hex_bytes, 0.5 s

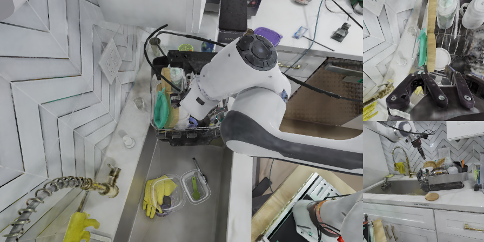R 3 510 322, -35 89 27, 92 29 25, 45. Camera 765, 0 89 45, 100 0 0

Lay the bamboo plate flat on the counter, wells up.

8057F29267F78028137A8
